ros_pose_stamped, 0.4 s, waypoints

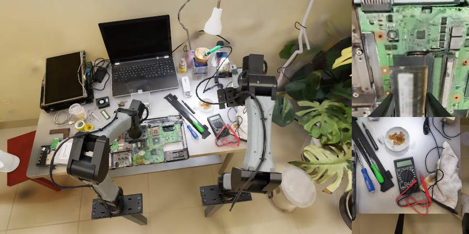R 273 -269 318, 46 0 -89, 3 -100 1, 98. L 274 126 52, 5 -3 -100, 2 -100 3, 28. Camera -165 -22 972, 51 -3 -86, -11 -99 -2
right_pose: {position: {x: 0.2732, y: -0.2691, z: 0.3178}, orientation: {x: 0.972, y: 0.014, z: 0.236, w: 0.001}}
right_gripper: {position: 0.0982}
left_pose: {position: {x: 0.2741, y: 0.1263, z: 0.0521}, orientation: {x: 1.000, y: 0.010, z: 0.026, w: 0.013}}
left_gripper: {position: 0.0282}

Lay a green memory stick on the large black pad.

right_pose: {position: {x: 0.2733, y: -0.2691, z: 0.3180}, orientation: {x: 0.972, y: 0.013, z: 0.237, w: 0.001}}
left_pose: {position: {x: 0.2775, y: 0.1259, z: 0.0509}, orientation: {x: 0.999, y: 0.007, z: 0.030, w: 0.016}}
left_gripper: {position: 0.0221}
